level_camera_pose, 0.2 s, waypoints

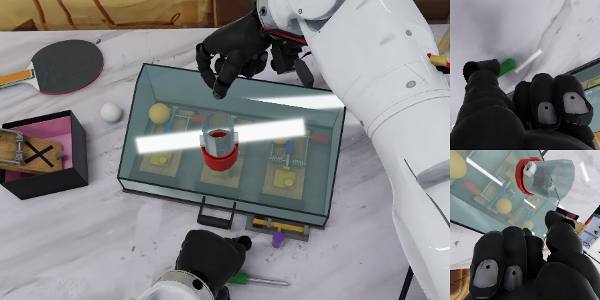R -29 522 395, -37 71 -60, 20 -57 -80, 36, tips -60 -107 191, -49 -154 203, -50 -116 104, -25 -109 113, -14 -107 107. L -31 654 139, 18 98 -1, 9 0 100, 43, tips -28 109 212, -14 155 213, -23 116 122, -2 109 119, 11 106 111. Camera 698, -3 88 48, 100 4 0
R493631349463571440520443420036t500500500i500500500m500500500r500500500l500500500 L492663285518598499509500600043t500500500i500500500m500500500r500500500l500500500

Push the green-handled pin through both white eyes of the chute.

R493631349463571440520443420040t501499500i500501500 L493669284518598498512500599036t502502499i501497499
